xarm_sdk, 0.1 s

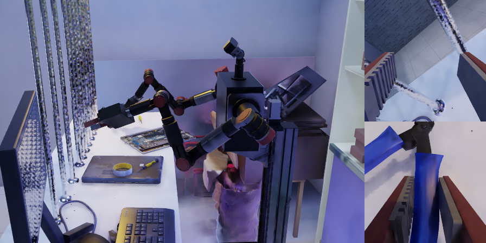R 630 -393 57, 55 -16 -82, -31 -95 -2, 17. L 679 282 270, 93 -9 -36, -29 -79 -54, 46. Base. Head -14 49. Camera 394 1709 803, -5 -94 -34, -100 5 0
right.set_servo_cartesian([629.8, -392.7, 57.4, -178.3, -34.5, -19.2])
right.set_gripper_position(206)
left.set_servo_cartesian([678.9, 281.8, 270.0, -123.7, -49.5, -68.6])
left.set_gripper_position(557)
base.move(0.0, 0.0, 0.0)
head.move(-14.2, 48.7)

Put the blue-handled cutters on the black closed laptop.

right.set_servo_cartesian([648.3, -315.6, 54.7, -177.1, -34.2, -11.2])
right.set_gripper_position(0)
left.set_servo_cartesian([678.9, 281.6, 270.1, -123.7, -49.6, -68.7])
left.set_gripper_position(564)
